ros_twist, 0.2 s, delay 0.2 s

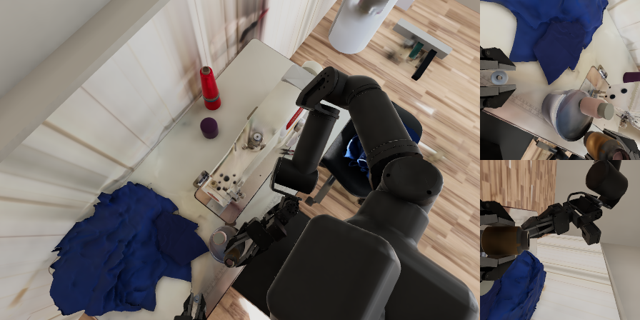R 171 83 179, 21 96 -17, 97 -19 14, 40. L 182 252 114, 38 -52 -77, -80 -60 1, 20. Camera 202 12 951, 15 -21 -97, -80 -60 0

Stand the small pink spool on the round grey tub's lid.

right_twist: {linear: {x: -0.004, y: -0.060, z: -0.021}, angular: {x: 0.34, y: 0.06, z: -0.28}}
right_gripper: {position: 0.029}
left_twist: {linear: {x: 0.000, y: 0.000, z: 0.000}, angular: {x: 0.00, y: 0.00, z: 0.00}}
left_gripper: {position: 0.007}
